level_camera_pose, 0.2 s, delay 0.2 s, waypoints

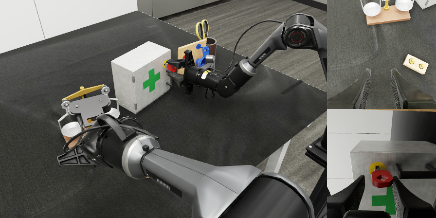R 27 547 888, -78 7 62, 6 100 -4, 42. L -147 486 441, -26 77 59, 92 0 40, 29. Camera 685, 0 64 77, 100 1 0
R507637472422507562506600496042 L463621360474577559592500540029

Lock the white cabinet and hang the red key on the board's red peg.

R507637473422507562506600496041 L463621360474577559592500540030
